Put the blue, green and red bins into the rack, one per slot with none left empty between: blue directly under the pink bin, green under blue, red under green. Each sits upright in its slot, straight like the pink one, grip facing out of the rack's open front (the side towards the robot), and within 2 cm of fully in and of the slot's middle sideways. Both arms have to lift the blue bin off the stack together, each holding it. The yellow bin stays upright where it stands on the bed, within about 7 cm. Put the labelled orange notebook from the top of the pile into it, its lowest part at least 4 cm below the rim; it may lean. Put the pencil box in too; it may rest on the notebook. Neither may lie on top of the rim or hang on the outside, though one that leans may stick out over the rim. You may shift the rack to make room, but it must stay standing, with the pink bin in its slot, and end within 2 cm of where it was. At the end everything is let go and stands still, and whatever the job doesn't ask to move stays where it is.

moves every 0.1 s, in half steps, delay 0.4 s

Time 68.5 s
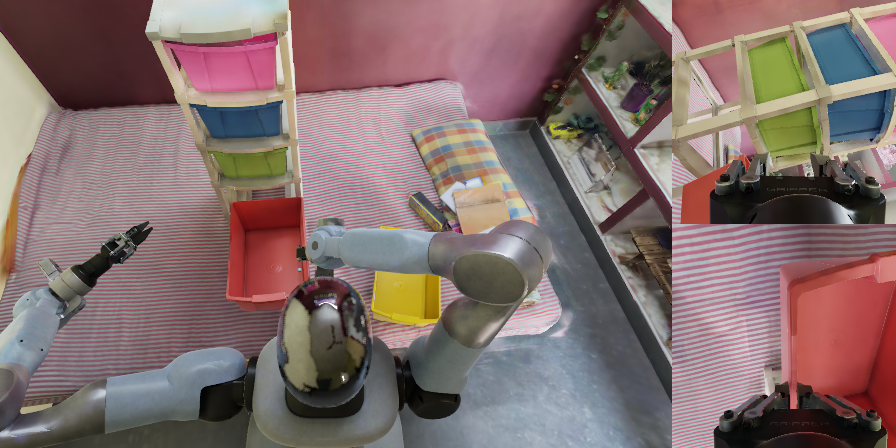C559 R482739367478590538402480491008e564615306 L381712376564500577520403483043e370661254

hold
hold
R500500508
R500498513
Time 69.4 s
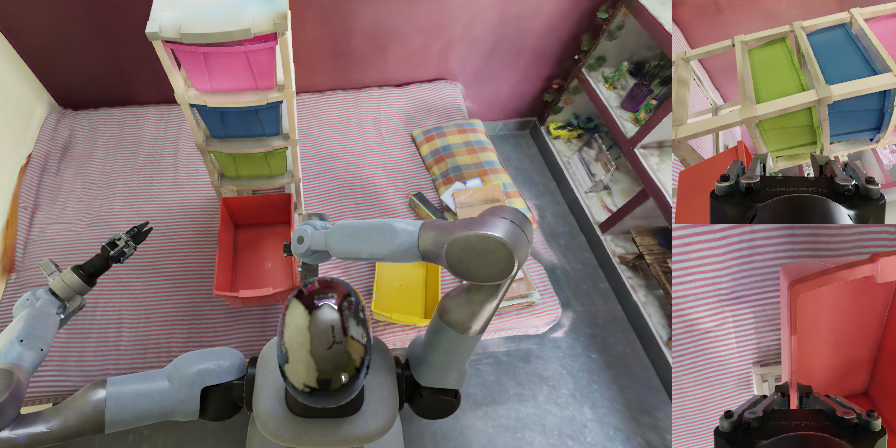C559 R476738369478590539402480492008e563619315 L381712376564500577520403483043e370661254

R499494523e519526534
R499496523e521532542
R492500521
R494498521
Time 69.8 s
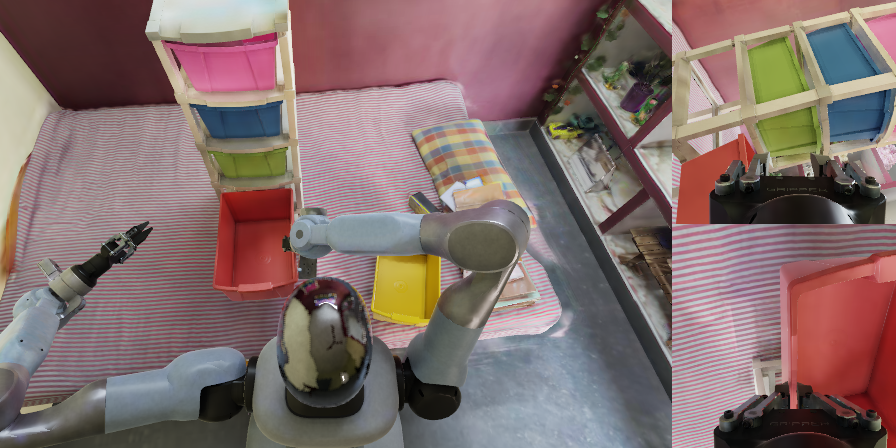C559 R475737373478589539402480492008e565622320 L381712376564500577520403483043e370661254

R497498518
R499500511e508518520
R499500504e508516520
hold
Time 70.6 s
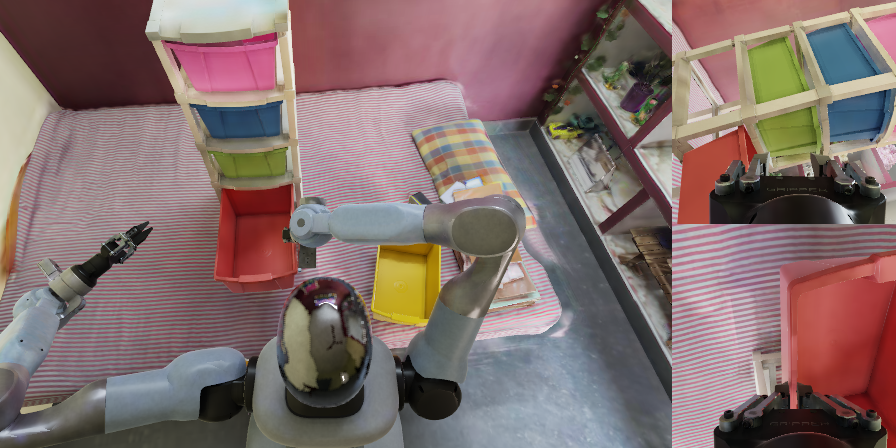C559 R474737379479590539402480492008e569628328 L381712376564500577520403483043e370661254

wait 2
R498502515
R498502528499500498493
R494504558
R491506580e494542550
R491506601e496554562
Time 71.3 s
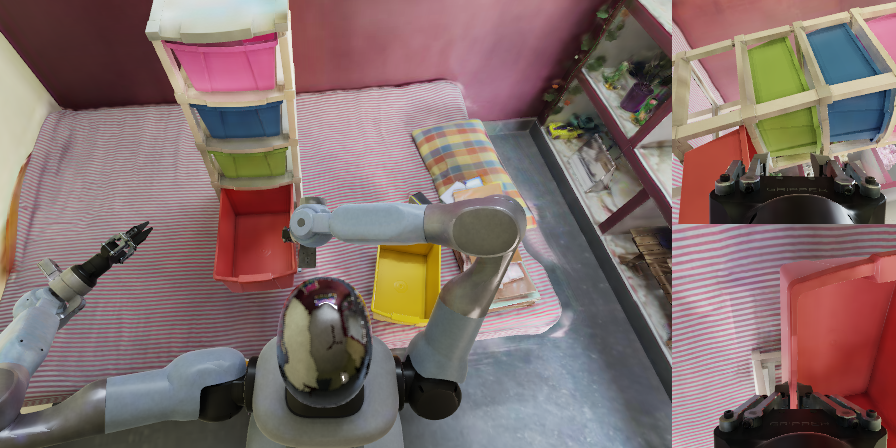C559 R474737379478589539402480492008e569629329 L381712376564500577520403483043e370661254

R486508605
R485504611500502500493
R485504611
R488504600e481558549
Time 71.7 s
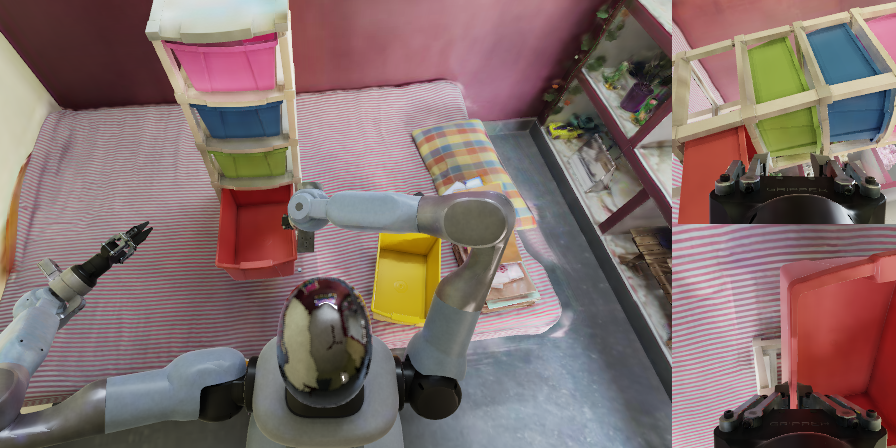C559 R473738392480590539402481492008e567633334 L381712376564500577520403483043e370661254

R490504586e490562549
R491506555
R492502536
R494502514
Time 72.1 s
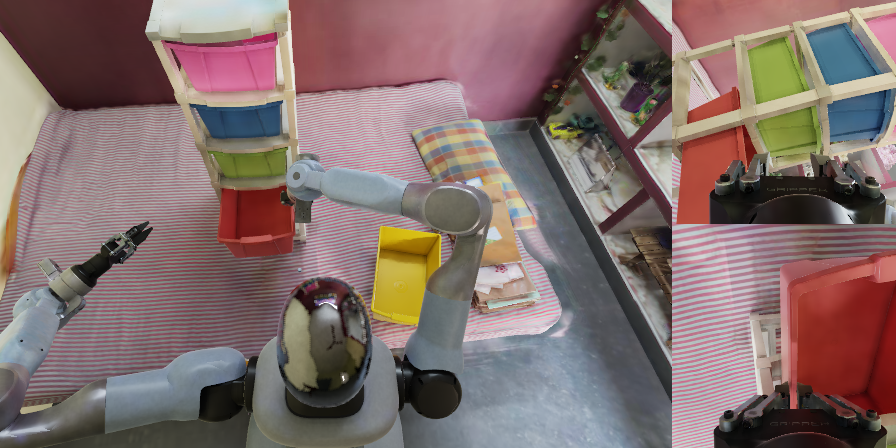C559 R471739412480590539402482492008e563641343 L381712376564500577520403483043e370661254

R495502504e499514511
Re502512508
hold
hold
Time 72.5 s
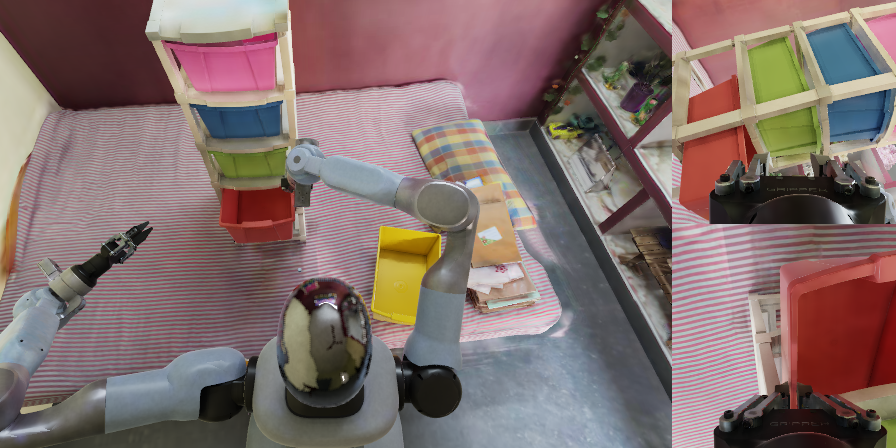C559 R470739423480590539402481493008e561649349 L381712376564500577520403483043e370661254

hold
R500498500499500498519
R500498500499500498519
R503484489500498500516
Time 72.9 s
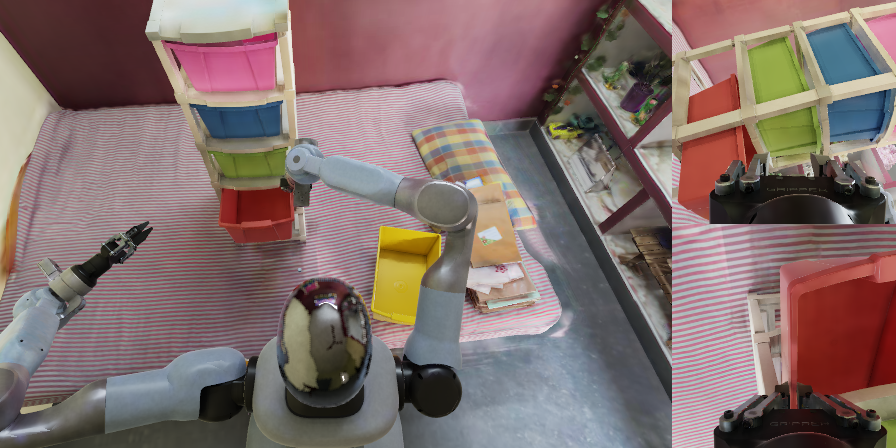C559 R469740423480590539402481493008e562650350 L381712376564500577520403483043e370661254

R506470479500498500505e522502497
R503456461499500502500e536498493
R490454445500500506500
R464468415501500516474
R444482398503500524474
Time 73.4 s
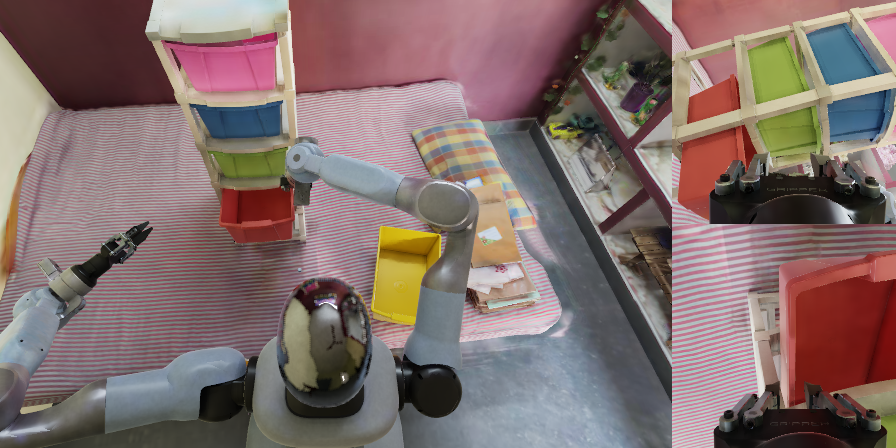C559 R470737423480590540402482493025e563650349 L381712376564500577520403483043e370661254

R433500380501500525483
R427502376501500525500e517510501
R429506381503498524500e509516508
R433514389503498524500
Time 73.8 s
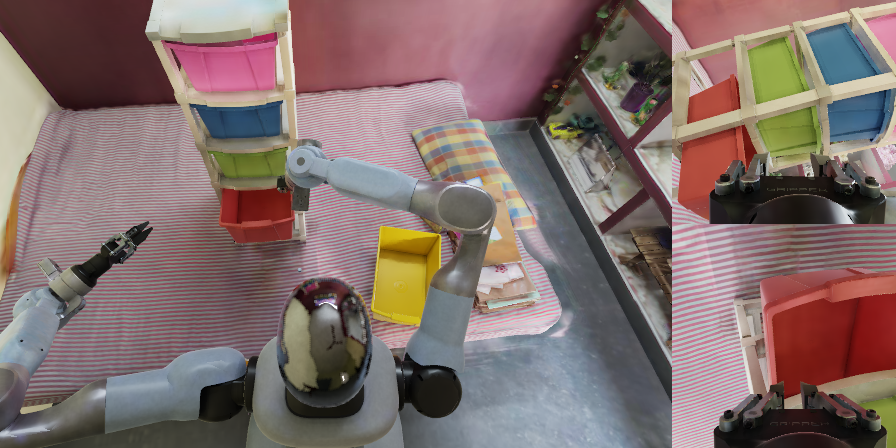C559 R466728412473587542404472495009e569648347 L381712376564500577520403483043e370661254

R454542424501498516500
R472564456498496509500
R492572488
R498566499
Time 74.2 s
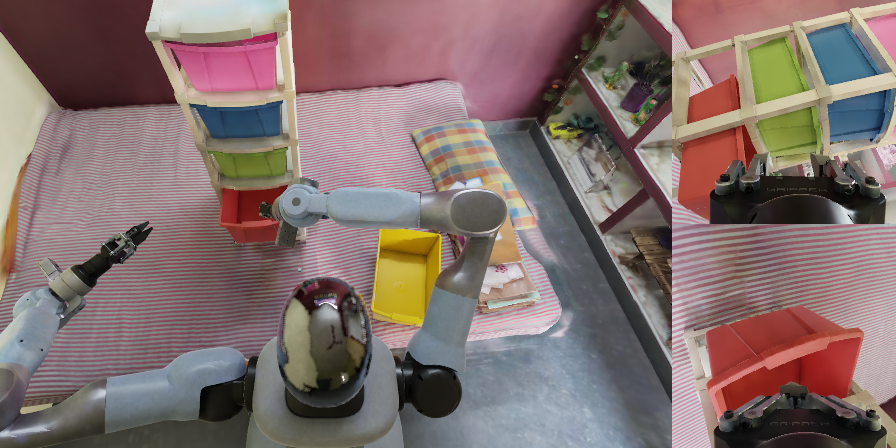C559 R452726391457578545411454496000e573649347 L381712376564500577520403483043e370661254

R500540500
R501520496
R499506496
R499504496
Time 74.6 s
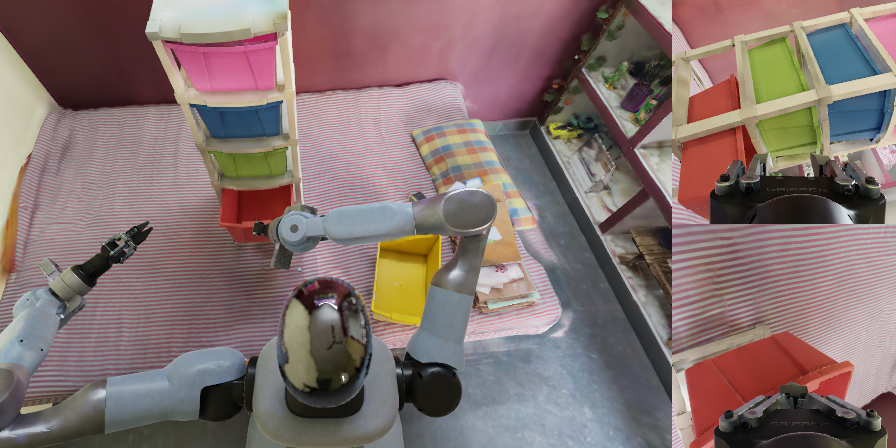C559 R446736385451575545415448495000e571653350 L381712376564500577520403483043e370661254

R501504498
Re501508504
hold
hold
